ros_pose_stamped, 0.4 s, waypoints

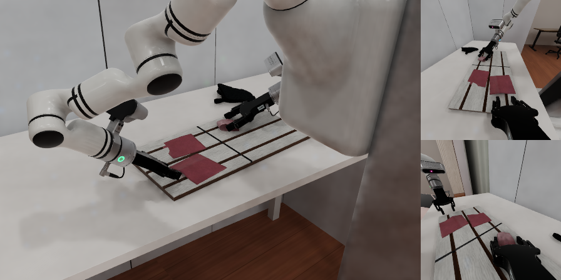R 415 -98 31, 48 69 -54, 82 -57 0, 62. L 287 190 47, 9 -75 -66, -99 -12 0, 40. Camera -374 581 576, 68 -53 -51, -60 -80 1
right_pose: {position: {x: 0.4145, y: -0.0980, z: 0.0306}, orientation: {x: -0.776, y: -0.407, z: -0.427, w: 0.222}}
right_gripper: {position: 0.0621}
left_pose: {position: {x: 0.2866, y: 0.1902, z: 0.0471}, orientation: {x: 0.680, y: -0.604, z: 0.311, w: 0.274}}
left_gripper: {position: 0.0398}

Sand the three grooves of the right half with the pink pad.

right_pose: {position: {x: 0.4138, y: -0.0936, z: 0.0324}, orientation: {x: -0.774, y: -0.408, z: -0.428, w: 0.224}}
right_gripper: {position: 0.0430}
left_pose: {position: {x: 0.2867, y: 0.1902, z: 0.0471}, orientation: {x: 0.681, y: -0.604, z: 0.311, w: 0.274}}
left_gripper: {position: 0.0381}
